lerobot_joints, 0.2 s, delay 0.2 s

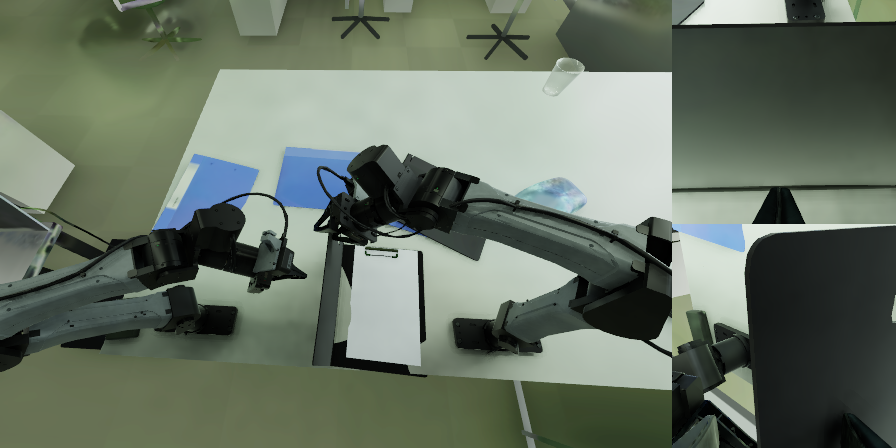R joints 62 92 83 -38 -19 71, 159 38 230, 1 71 -70, -3 -70 -71, 49. L joints -60 50 37 -23 29 19, 73 91 198, -6 -86 -51, -100 6 1, 0. Camera -85 -1 727, 46 4 -89, 5 -100 -2
{"right_j1.pos": 61.7, "right_j2.pos": 92.4, "right_j3.pos": 83.0, "right_j4.pos": -38.3, "right_j5.pos": -19.4, "right_j6.pos": 71.0, "right_grip.pos": 50, "left_j1.pos": -59.6, "left_j2.pos": 49.7, "left_j3.pos": 37.1, "left_j4.pos": -22.9, "left_j5.pos": 28.9, "left_j6.pos": 18.6, "left_grip.pos": 0}

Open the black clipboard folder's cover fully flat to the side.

{"right_j1.pos": 58.4, "right_j2.pos": 93.5, "right_j3.pos": 83.6, "right_j4.pos": -37.7, "right_j5.pos": -19.3, "right_j6.pos": 71.2, "right_grip.pos": 51, "left_j1.pos": -52.7, "left_j2.pos": 47.7, "left_j3.pos": 35.3, "left_j4.pos": -26.0, "left_j5.pos": 34.7, "left_j6.pos": 23.7, "left_grip.pos": 0}
